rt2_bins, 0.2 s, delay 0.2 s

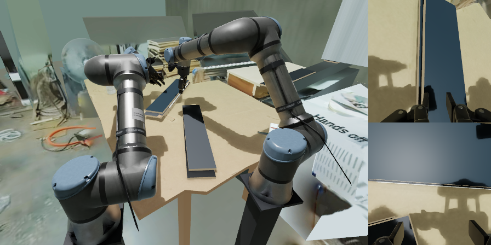R 748 -132 96, 2 6 -100, 91 -41 -1, 88. L 902 -17 100, 20 -61 -76, -42 -76 50, 28. Camera -401 111 584, 83 -18 -53, -22 -98 0

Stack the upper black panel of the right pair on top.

0 81 120 125 128 128 136 1 128 128 128 128 128 128 173
